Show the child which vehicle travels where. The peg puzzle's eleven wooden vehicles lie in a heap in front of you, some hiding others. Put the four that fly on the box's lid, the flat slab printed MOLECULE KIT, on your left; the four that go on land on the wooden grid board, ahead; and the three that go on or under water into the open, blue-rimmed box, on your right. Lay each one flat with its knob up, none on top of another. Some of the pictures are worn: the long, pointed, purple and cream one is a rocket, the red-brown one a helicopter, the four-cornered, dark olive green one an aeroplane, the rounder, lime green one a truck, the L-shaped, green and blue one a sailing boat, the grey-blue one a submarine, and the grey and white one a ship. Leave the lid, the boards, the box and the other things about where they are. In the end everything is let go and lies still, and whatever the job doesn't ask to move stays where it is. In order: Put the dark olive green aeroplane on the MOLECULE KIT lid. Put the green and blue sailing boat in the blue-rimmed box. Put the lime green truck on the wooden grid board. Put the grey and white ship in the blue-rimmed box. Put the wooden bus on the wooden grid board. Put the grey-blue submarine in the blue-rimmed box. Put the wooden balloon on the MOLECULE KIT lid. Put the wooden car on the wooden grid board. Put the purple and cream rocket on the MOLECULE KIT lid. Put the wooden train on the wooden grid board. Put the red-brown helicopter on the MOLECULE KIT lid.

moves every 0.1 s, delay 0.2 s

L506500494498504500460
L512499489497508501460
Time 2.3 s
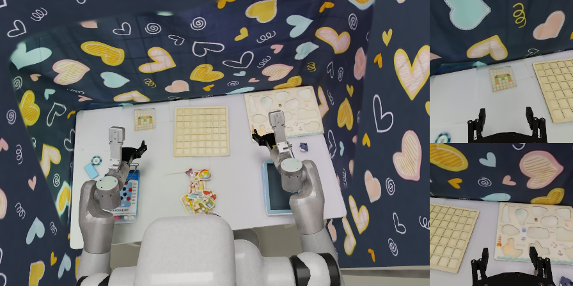C569 R541765365485557580598497521070e576756243 L425769356504557582600503493070e407760231

L522498478494515502460
L532499468492522503479
L534498465491525504491e449468507
L533500465490526506500e444458516
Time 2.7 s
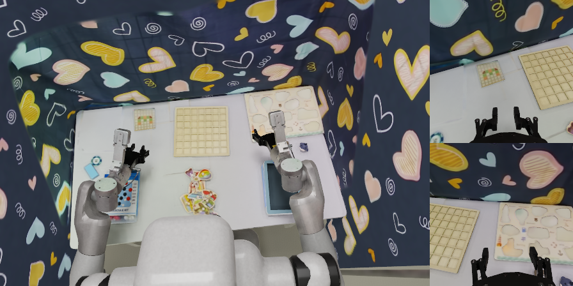C569 R541765365485557580598497521070e576756243 L432768350516563576597503477024e400757232

L529500468492526509500
L530500469493527508500
L529501470493527508500
L527502472493527509500e474456540
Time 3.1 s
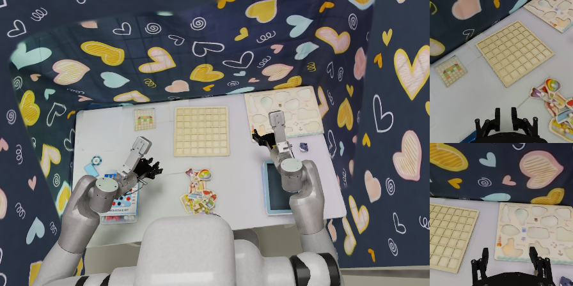C569 R541765365485557580598497521070e576756243 L447769336537574556582503443019e382742238

L525503474495526511500e482459544
L524502476496526511500
L525502476497527511500
L525502477497526511500
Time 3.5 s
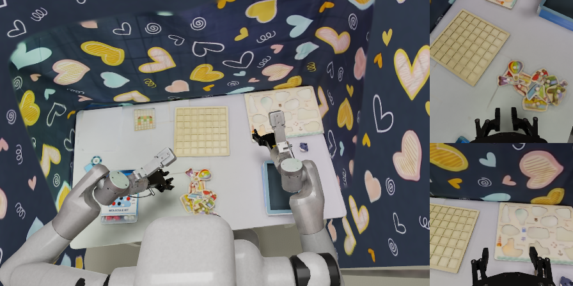C569 R541765365485557580598497521070e576756243 L460771323545583532554503416019e373727252

L525503477498526511500
L524503479500527511500
L525504479500527511500
L524504479501527511500
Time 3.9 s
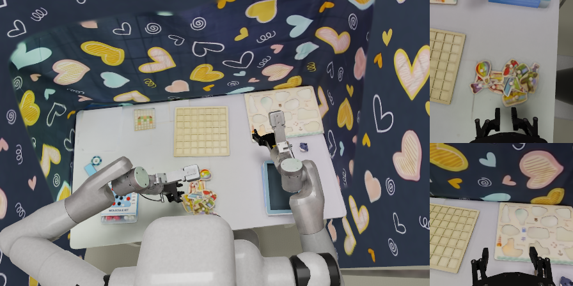C569 R541765365485557580598497521070e576756243 L470773313540591511518504402019e375717271

L523505480502526510500
L521505480503525510500
L516504486503519508500
L511502491502513505500e522480521
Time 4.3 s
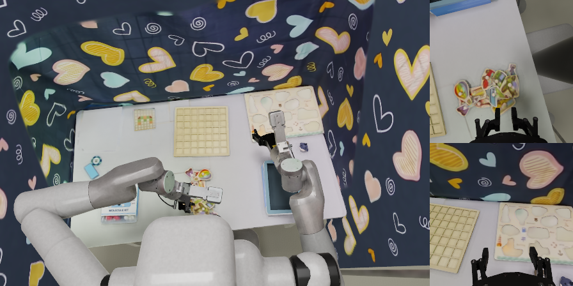C569 R541765365485557580598497521070e576756243 L480775304528596498481504402019e385709288

L505501497501506503500e511487510
hold
hold
hold
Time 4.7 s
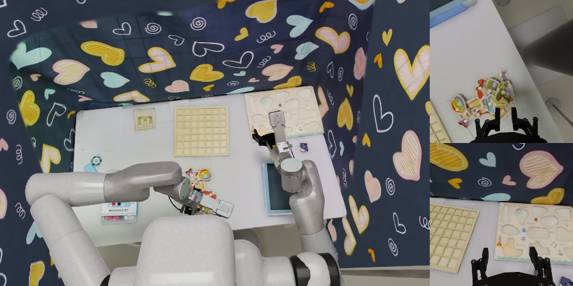C569 R541765365485557580598497521070e576756243 L484775300521598497466504406019e393704296

hold
L501509500501501500500
L502518500501503499500
L506535498500506499500
L508547499500507500500
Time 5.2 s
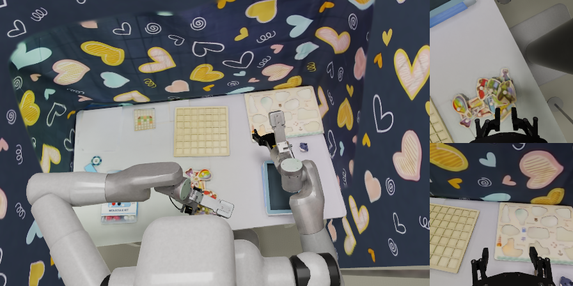C569 R541765365485557580598497521070e576756243 L484777301521598498464505407019e393705296

L506541496499504500500
L504529496
L503517498
L503512498e506502503
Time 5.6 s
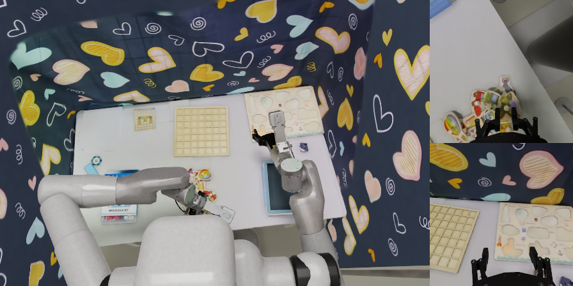C569 R541765365485557580598497521070e576756243 L486792301522598497458506409019e396711296

L502506499500501500481e504498503
L500502500501501501481
L500500500501500500490
L501500500500500500493
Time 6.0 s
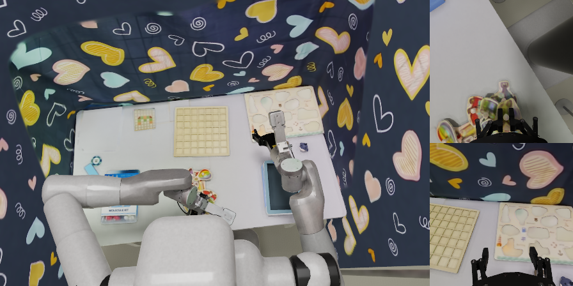C569 R541765365485557580598497521070e576756243 L487796301521598497458506409009e398712297

L501500499500500500493
L500500499500500500493
L500491499
L501482500
L501477502
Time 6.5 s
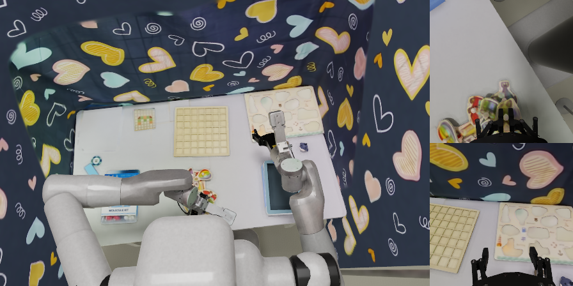C569 R541765365485557580598497521070e576756243 L487796301521598497458506409008e398712297

L500477502
L500486501
L500494501
hold
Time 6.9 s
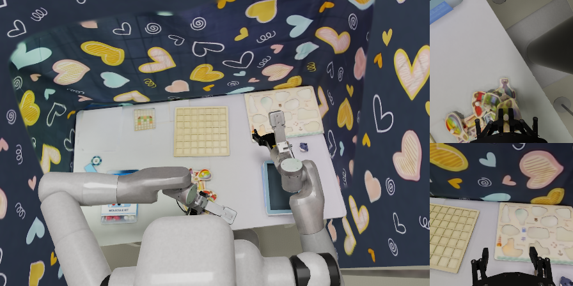C569 R541765365485557580598497521070e576756243 L487788301521598497458506410009e397708298

hold
R493501495498497500460 L495499500499503499493
R486501489496495500460 L490499500499506499493
R471502477493488499460 L475500503498512499493
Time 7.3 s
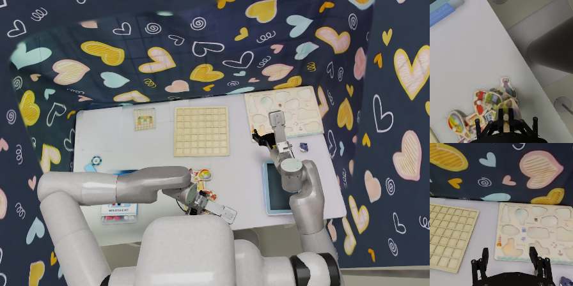C569 R541765364484558580598497522065e577756243 L487788301522598497457506410009e396707297

R459503468490483498478e529486512 L464499503497518498493
R453505463487479497490 L452499507497521499493
R455506463487477494500 L447500508496522499493
R458507464487476491500 L443501508496522499493
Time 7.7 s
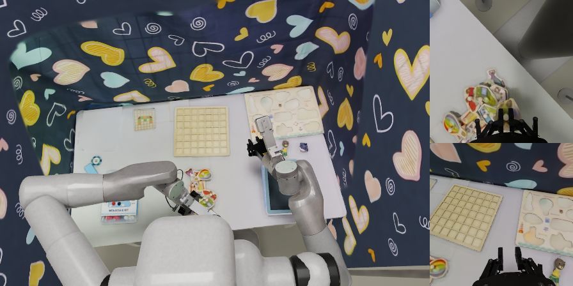C569 R527767353470568567592502539020e583752247 L477787300523596487438505422009e388701292

R459508465487476490500e535453564 L440502508496521499493
R463508470488476489500e519453569 L440503508496519500493
R465508475489476489500 L440503508497517500493e486486483
R465508477490477489500 L441504507497516501493e488485485
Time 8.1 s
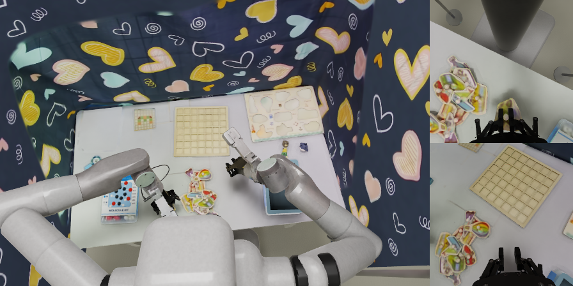C569 R508773334458583537574507567019e597737268 L455787301519595474415502447009e378696283

R463508478490477489500 L440504508497514501493
R464508479491477488500e465451569 L444505507498511501493
R466508482493478488500 L448506506499508501493
R474504490496484491500 L463505504499505501493e497490494
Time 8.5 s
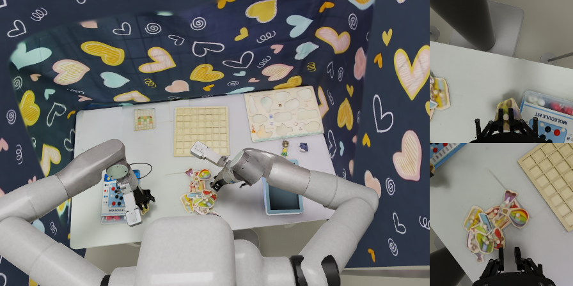C569 R494779319465593506549513586019e592722293 L432789302512593466405501468009e374692276

R482502494498489494500e470472528 L475504503499503501493e501488500
R492501498500495497500 L487501503
R497499502 L496500502
R500499502
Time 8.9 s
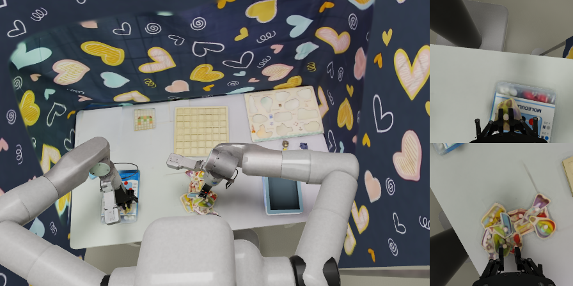C569 R485782313475597494533515593019e579709309 L419791303509593463403500476009e372690273

hold
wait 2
R497508500 L500504500
R494515499501500499500 L500508500
R488529495501501499500e484503506 L499515499
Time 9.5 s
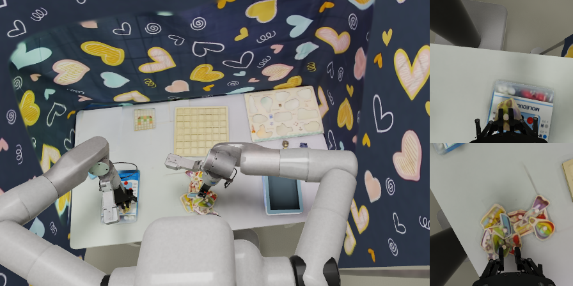C569 R484782314476597495532513594019e577708310 L418791303508593464403499476009e372689274

R484539495503501499500e478505508 L499519499
R490534496 L500516499
R493524496 L500512499
R496516497e490495505 L500508499
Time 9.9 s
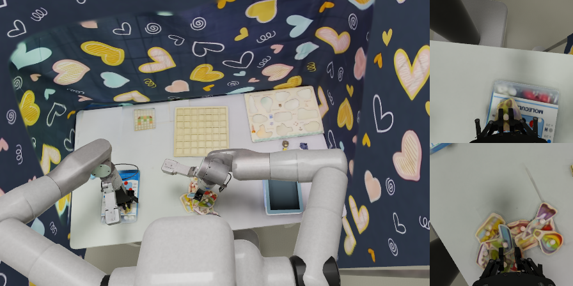C569 R480793314476597499534509594019e572710312 L418796303508593464403499476009e373691275

R497511497e490488507 L500507499
R499504501500499499481 L500504500500499500514
R499500502500499500481 L500502500500499500511
R500499500500500500490 L500501500500500500509
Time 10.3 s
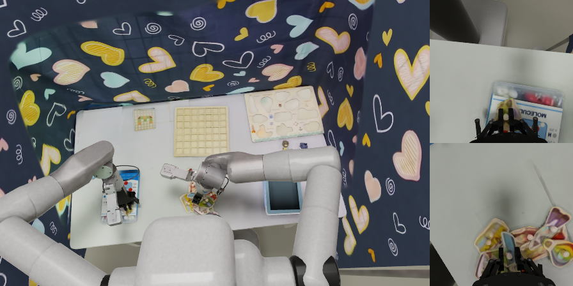C569 R478799313477597498533510594010e568709313 L418799303509593464403499476010e374693276

R501500500500500500492
R500500500500500500492 L498501499
R500500500500500500492
R500491500 L499493499
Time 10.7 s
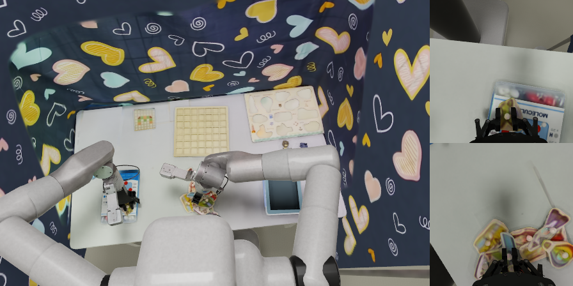C569 R478799313477597498533510594009e568708313 L418799303509593464403500475018e374693276

R500482500 L499485499
R500477501 L501480501
R500476502e500474506 L501479502
R500485502e498478505 L501487501e500489498
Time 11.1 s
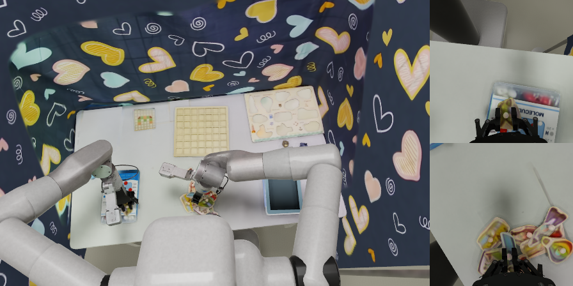C569 R478795312477597497533510594009e568706314 L418796303508593463403499475019e373691275

R500493504 L502495501e501492501
L501498500
R498500498 L502498500
R498500498 L502498500
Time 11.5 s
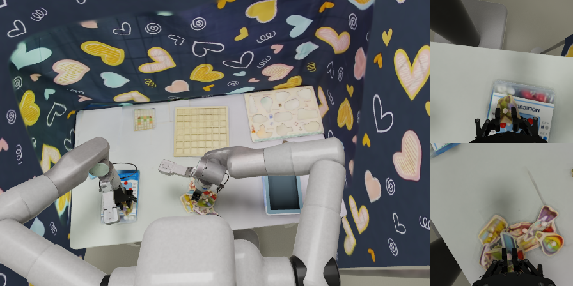C569 R479790313477597498533509594009e568700315 L418792303508593464403499475019e373688274

L502499500
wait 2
R506499501500496500492 L508497501500499500500
R512498503501492500492 L514495502499498500500
R528497510502484501492 L529490505499494501500
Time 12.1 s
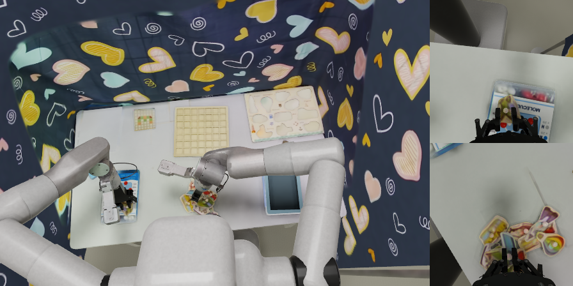C569 R478790313477597498532510594009e569700315 L418792303509593464403499475019e373688275

R540496513503477502492e527466492 L541487507499491501500
R552496516503475501492e529453490 L551486508499489501500
R557494521504473501492 L554487508498486502500
R560494523504473501492 L556488508497483502500e529489528
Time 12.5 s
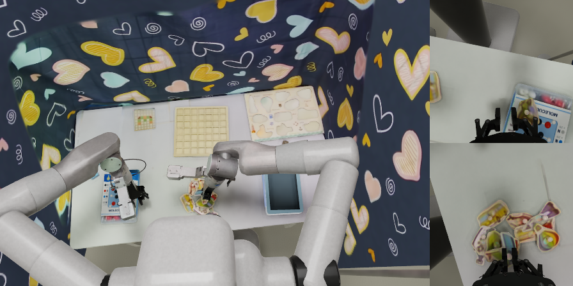C569 R488790314475596493505509599009e576694313 L432788305513592463407498464019e377686281

R562495523504474501492 L556489509497482502500e530490527
R566497525504476502492e533487475 L552492511497480503500
R568499525503477503492e535500473 L551494509497479502500
R570503523501480503492 L548497507496478501500
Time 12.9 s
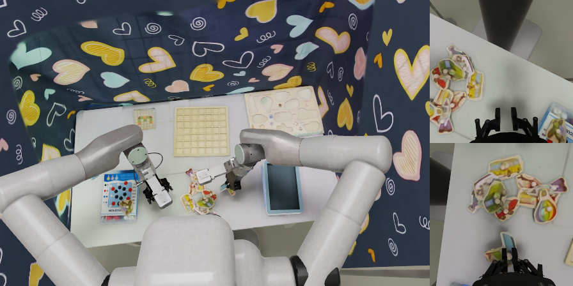C569 R511788321476596486463504593009e586679307 L454783309521590462420494441019e387683291

R569505523501482502492 L545498507496478500500
R567506523501485501492e522515480 L540500507496479500500
R565507522501487501492e520519482 L536501505496481500500
R548509514500494502492 L525501503497487500500
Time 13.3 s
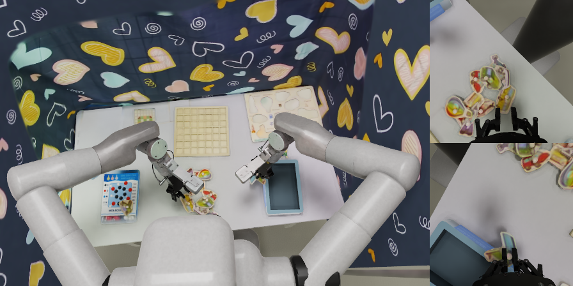C569 R537789330478595480435501576009e597680299 L473781312531589466443489419019e394685297

R533508508500497500492 L516501502498492499500
R516503504 L508501502499496499500
R507502502 L502501501
R502501501
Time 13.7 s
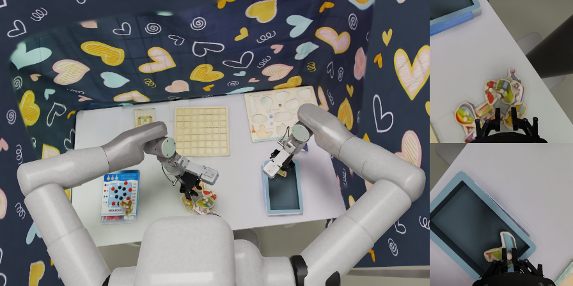C569 R553791336479595478427499568009e602684295 L482781314538587468457486411019e397687299

hold
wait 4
R498502497 L504507498501498500500
R496504495 L507514495501496500500
R495510495 L513527487500494500500
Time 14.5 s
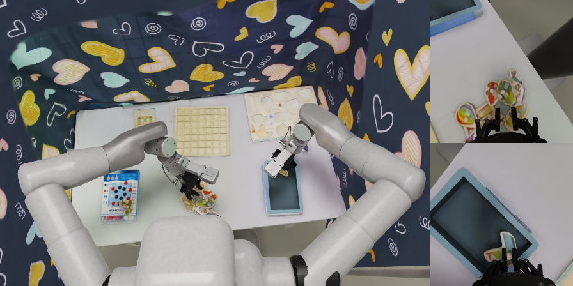C569 R554791336479595478427500568009e602685295 L483782314538587469458486410019e397688299

R498516496 L517537484500493500500
R499515497e500512501 L514532483499496500500
R500512498e501512500 L510523486
R499508499 L507514493
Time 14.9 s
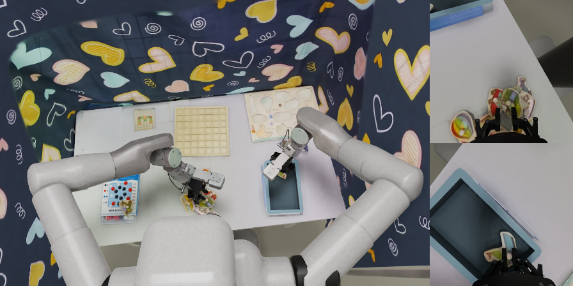C569 R553796335479595478426500568009e601687295 L489794311541587474467488406019e399695301

R501507499 L504510496
R499503501500501501514 L501505499500500500482
R499501501500500501510 L500502499500500500482
R498500501500500500508 L500501500500501500490
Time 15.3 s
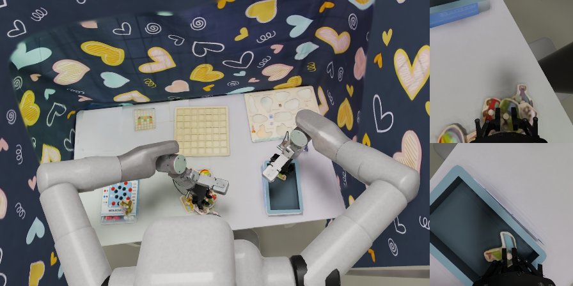C569 R553799334479595478427500568009e601689295 L491797309541587474467487406015e401698302

L500501500500501500493
L500501499500500500493
L499501499500500500493
R499489500 L499492499
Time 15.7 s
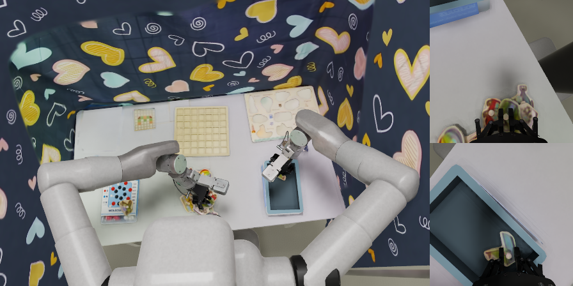C569 R553799335479595478427500568018e601689296 L491798309541587473467487407008e401698302

R499479500 L499483499
R500473502 L501476501
R501472502 L501475502e493493497
R501482502 L501485502e495498497
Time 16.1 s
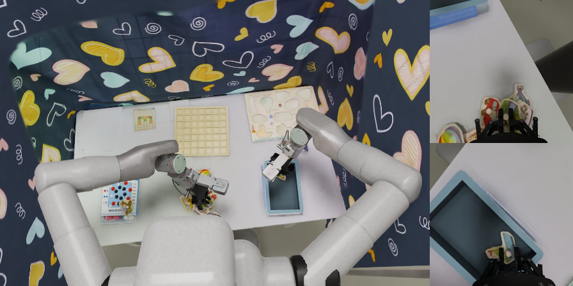C569 R553793334479595477427501568018e603687294 L491793308541587473467487407008e400697301

R500493503 L501494501
hold
hold
hold
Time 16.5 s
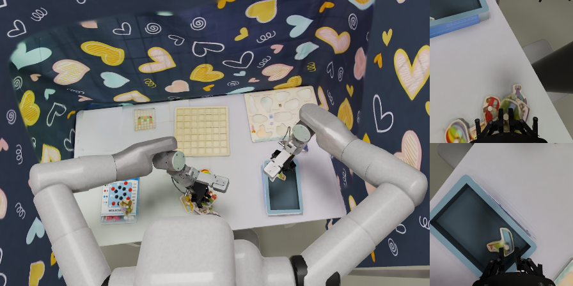C569 R553789334479595477427500568018e604685293 L491789309541587473467487407008e399695300

hold
R493498498 L499498509501497501493
R486496496 L497497517501495501493
R468492490499497500500 L494495537502489502493
R455489486498496499500 L490494552503484502493
R445488483497495499500 L488493562504481503493
R443489482497494498500 L487494565504480503493
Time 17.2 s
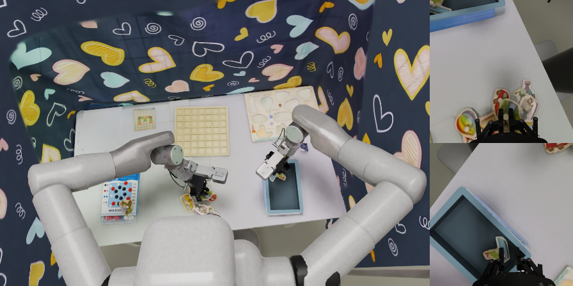C569 R545787332480595476427501568018e602684295 L489788318542588479477488404008e398695300

R441491482497493498500 L487496566504481503493e505508503
R440493481496492498500 L487498565504481504493e509511504
R441495481495491497500 L489501562502480504493
R441497480495491496500e446497531 L489501563502480504493
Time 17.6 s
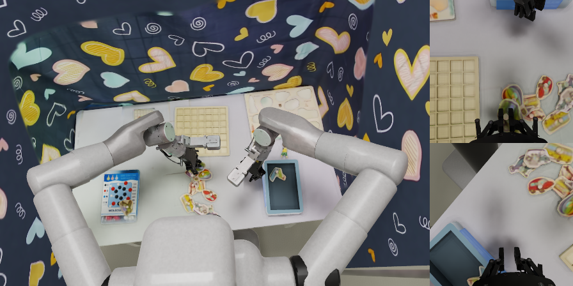C569 R523782324484594471423506563018e591683304 L482786343540591495504492400008e400695301

R441499481495490496500e440498529 L488503564503481504493
R441499482495489496500 L488505564503481504493
R444501484495490496500 L489507560501481504493
R446503483495490496500 L490507557501482504493
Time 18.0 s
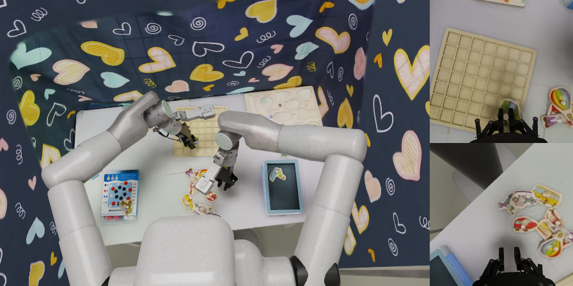C569 R500781316493592462417515553018e570683315 L476787368534594508532497405008e408699305

R460503486496493496500e447502506 L493506541501487503493
R472503490497495498500e460498502 L495505527501492502493
R489502499500497498500 L497504512500496501493
R496501501 L499502504
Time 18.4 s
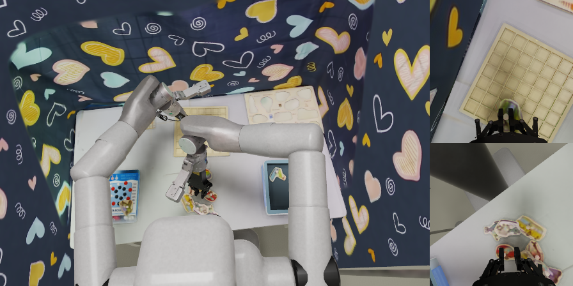C569 R482781309502590456412523543018e549685319 L472789387527595516551500414008e423702308

hold
hold
hold
R500507496500500501500 L502504501
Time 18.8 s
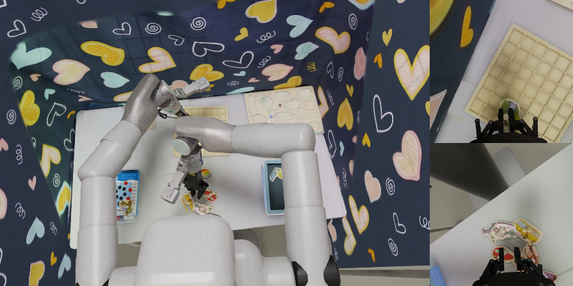C569 R480781309504590456412524541018e545685319 L471790389526595517553500415008e427704309

R499514492501501502500 L503508501
R499529483501501503500 L502515501
R499540476502502503500 L501519500
R501535477 L500517499
R501525483 L500512499
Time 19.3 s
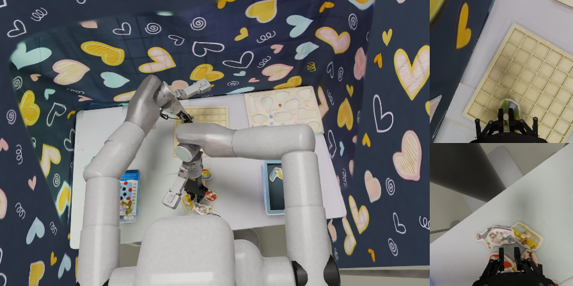C569 R479789306500591458412519543018e545687319 L472794390527595517553500415008e429706309

R499516491 L500508500
R499511493 L500506500
R500505497500499501482 L500503500500501500514
R500503499500500501482 L500501500500500500511
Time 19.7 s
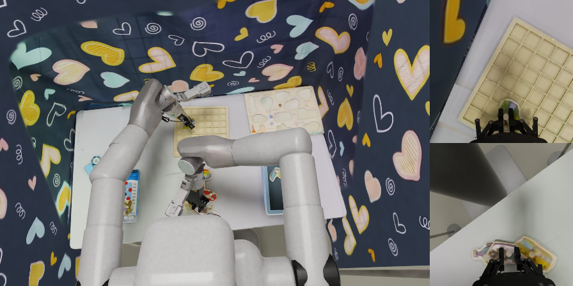C569 R480798300499591458412519544018e545693319 L472798390526595516553500415008e432709308

R500501500500500500490 L500500501500500500509
R500501499500500500492
R500501499500500500492
R500501499500500500492
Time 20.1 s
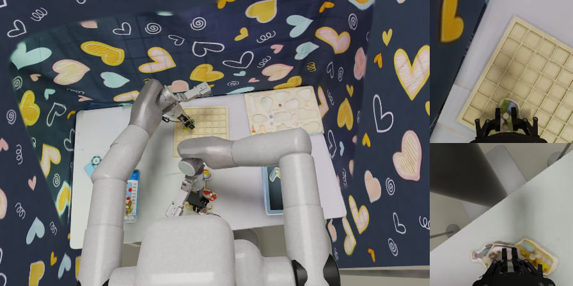C569 R480799300499591458412519543008e545693319 L472799390527595516553500415019e433709308

hold
R500492500 L500492500
R500483500 L500484500
R500476501 L500477502
R500475502e510489500 L500476502
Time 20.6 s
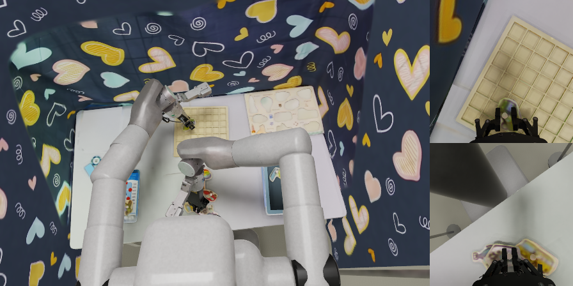C569 R480796299499591458412519543008e546692319 L472797389526595515553499415019e431708309

R500484502e507495500 L500485502
R500493502 L500493502
R501498502
R500498502
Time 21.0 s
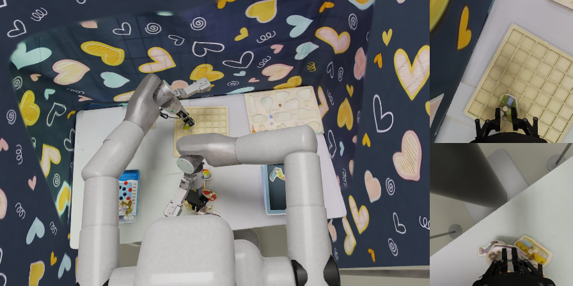C569 R480790299499591458412519543008e548689319 L472791390526595516553500415019e428704309

R500498502
R500499502
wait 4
R509498501500497501492 L499497490500503500500
R519496501500495502492 L498495479500507500500
R540494501500490504492 L496490458500514499500
R556492502501486506492 L494487441500519498500
R566493503500486507492 L492487432500522498500
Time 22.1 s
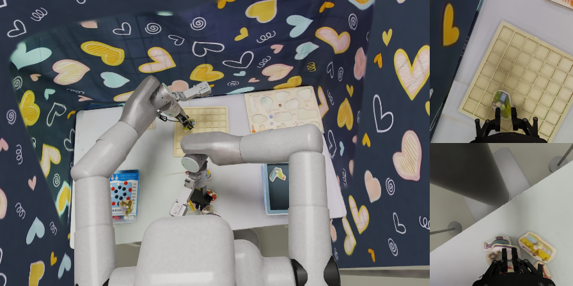C569 R485789300499591458409516537008e553687318 L472789383528595514546499411019e420701308

R568493503500487507492 L492489430500523498500
R569496503500489506492 L492491428499524498500e455491477
R568497502499490505492 L491492427499524498500e461494476
R567501502498492504492 L493494428498523498500
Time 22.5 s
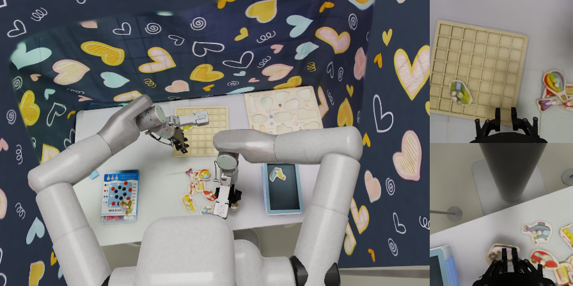C569 R511787302500591459402507516009e573682313 L470785357533594504517499401019e399694300

R567503502499493504492 L493496428498523498500
R565505501499494504492 L492499429499523498500
R562506500499496503492e541513464 L492501430499522499500
R546506501499498502492e530514472 L494501447498516500500e485503485
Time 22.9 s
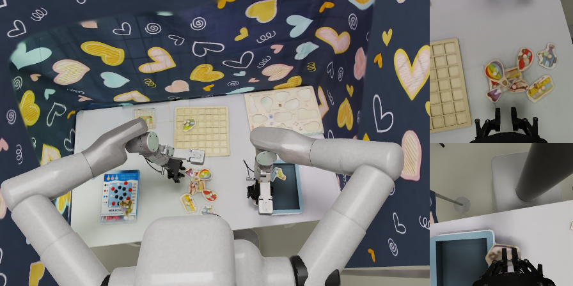C569 R538787304501590457400502501009e592680303 L468783328535593491484497401019e386692291

R530507499 L496501464498511499500e490506490
R513504498 L499501483499505499500
R503502498 L499501493
R499501498 L499501499
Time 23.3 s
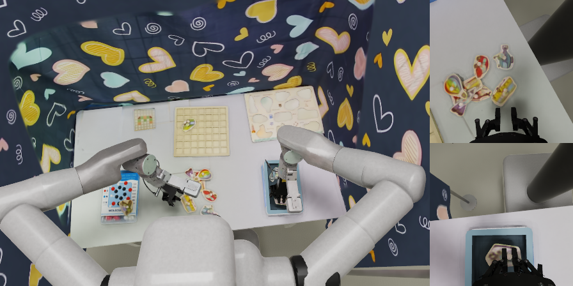C569 R555789306501590457400499497009e602683294 L467783310534593483464496407019e381692286

R499501498
R499501498
R499501498
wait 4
R498504500 L504508499
R496508500 L507516498
R497514501 L512530495
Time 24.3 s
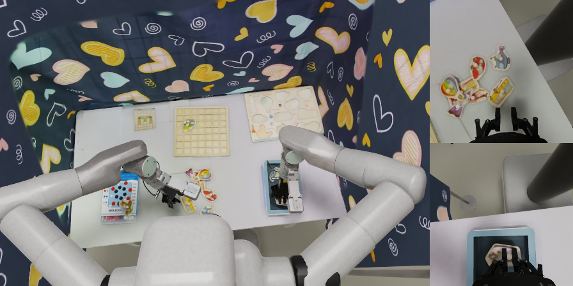C569 R555790305500590456400499498008e603684294 L467783309533593482463496407019e381692286

R498518501 L516540494501499500500
R500516500 L514536492
R500512500e500512501 L509526492
R499508501e501511499 L506516497
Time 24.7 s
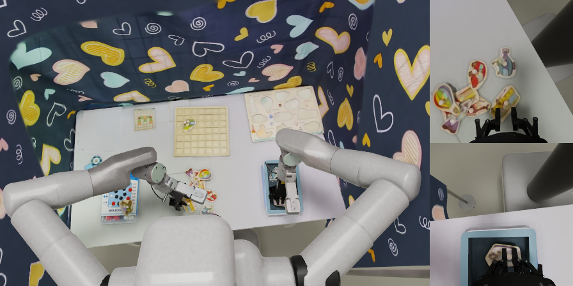C569 R554795305500590456400499498008e601687295 L472795308534593484464497407019e385698290

R500507499 L504511498
R501504499500500500514 L502505500500500500482
R501502500500500500510 L501502500500500500482
R500500501500500500508 L501501501500500500490
